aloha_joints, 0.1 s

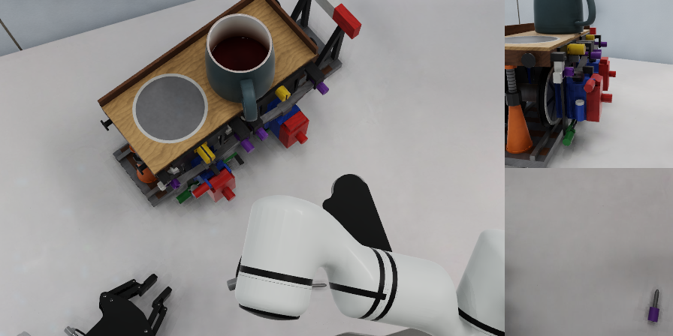R joints 51 129 -114 -90 21 116 150, 275 -63 97, 12 -10 -99, -99 -2 -12, 18. L joints -5 -99 144 47 4 52 -26, 302 101 42, 52 -79 -33, -84 -54 -1, 20. Camera 166 10 922, 28 -9 -96, -29 -96 0
[-0.094, -1.722, 2.505, 0.814, 0.072, 0.903, -0.453, 0.32, 0.890, 2.257, -1.997, -1.566, 0.362, 2.016, 2.618, 0.29]

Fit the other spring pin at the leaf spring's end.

[-0.094, -1.722, 2.505, 0.814, 0.072, 0.903, -0.453, 0.32, 0.956, 2.258, -1.907, -1.444, 0.450, 2.026, 2.750, 0.27]
